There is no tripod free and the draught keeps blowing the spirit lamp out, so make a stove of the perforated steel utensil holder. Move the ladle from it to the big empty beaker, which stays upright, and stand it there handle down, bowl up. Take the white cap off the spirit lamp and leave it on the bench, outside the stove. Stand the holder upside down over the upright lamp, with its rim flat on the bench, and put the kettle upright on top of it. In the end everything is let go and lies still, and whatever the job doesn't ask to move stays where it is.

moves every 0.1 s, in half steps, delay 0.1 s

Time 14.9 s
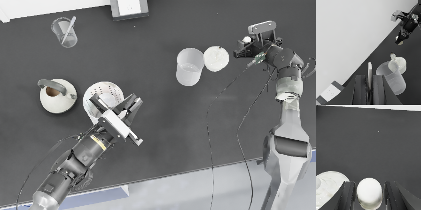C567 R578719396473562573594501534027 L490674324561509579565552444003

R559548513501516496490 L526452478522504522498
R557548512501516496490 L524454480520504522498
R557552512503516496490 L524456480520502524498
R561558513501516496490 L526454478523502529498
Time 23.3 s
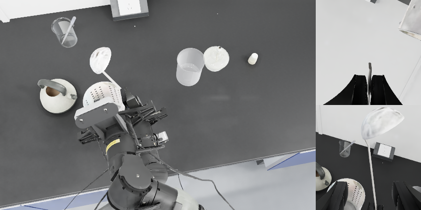C567 R477650314476540588590475536045 L484688330474511596410533472003

R483500515519506487500
R489502518517508487500
R492502521517508487500
R492502519517508487500
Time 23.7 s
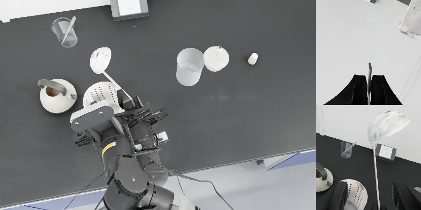C567 R476650313476539589590475536045 L484688330474511596410533472003

R492502519517508487500
R492502519517508487500
R497500518514506488500
R501492514512504492500
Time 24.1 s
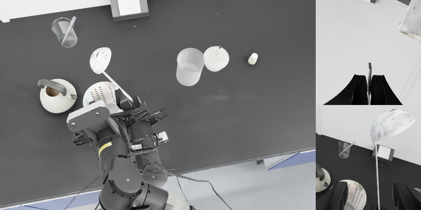C567 R474652314478538590589470534045 L484688330474511596410533472003

R506486509511504494500
R507486505509502498500
R506490503
R502496502
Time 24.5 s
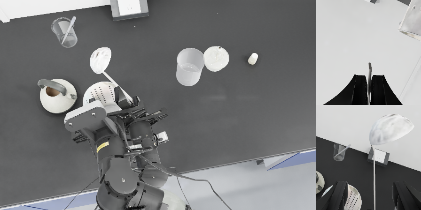C567 R475650315480534592589467531045 L484688330474511596410533472003

R502500500
hold
R498504520498502500500
R497506538
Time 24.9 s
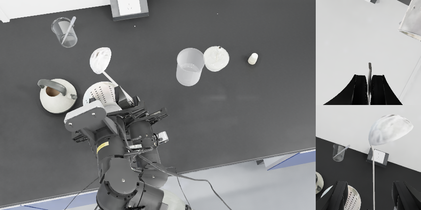C567 R475650316480534592589467531045 L484688330474511596410533472003

R496510552498504500500
R494518554496504497500
R492518545494504497500
R491514535
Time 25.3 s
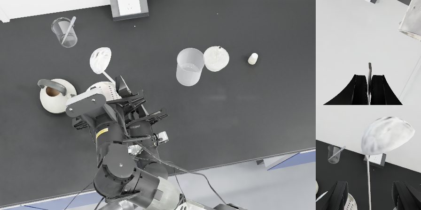C567 R474652324484535592590467528045 L484688330474511596410533472003

R495510528
R498508522
R498506520
R497504518
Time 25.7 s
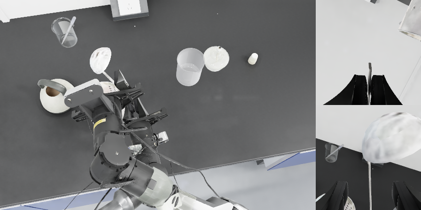C567 R473655328485536592590466528045 L484688330474511596410533472003

R497504518
R497504518
R497500514
R499498508
